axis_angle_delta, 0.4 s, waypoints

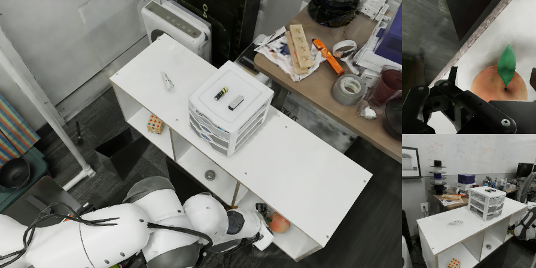R 608 -310 30, 45 -22 -87, 76 60 24, 88. Camera 215 -326 1333, 35 31 -89, 67 -75 0

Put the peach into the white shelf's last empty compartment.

position: -5.2 2.3 1.1; rotation: 0.35 0.94 -0.02 4.7
